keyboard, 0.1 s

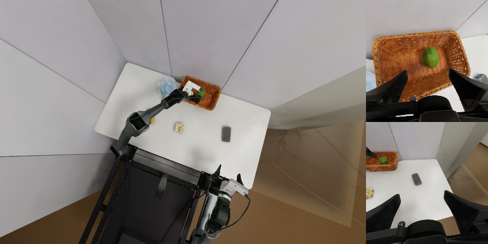R 244 818 -106, 38 57 73, 90 -4 -44, 100. L 71 953 381, 45 81 38, 81 -19 -56, 100. Camera 1081, 0 98 19, 100 0 0

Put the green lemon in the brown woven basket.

L> a1 r3 s1
